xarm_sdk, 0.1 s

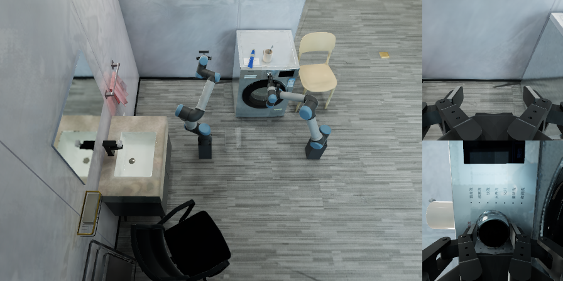R 457 -46 769, 100 1 0, 0 0 -100, 46. L 499 603 983, 76 0 -64, 1 -100 0, 85. Camera -1782 527 3286, 51 0 -86, 1 -100 0
right.set_servo_cartesian([457.5, -46.3, 769.4, -89.9, 0.0, -89.4])
right.set_gripper_position(458)
left.set_servo_cartesian([499.3, 603.5, 982.5, 179.9, -49.9, 0.5])
left.set_gripper_position(849)

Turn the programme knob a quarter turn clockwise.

right.set_servo_cartesian([457.4, -46.3, 769.6, -89.9, 0.0, -89.4])
right.set_gripper_position(497)
left.set_servo_cartesian([499.3, 603.4, 982.4, 179.8, -50.0, 0.5])
left.set_gripper_position(850)
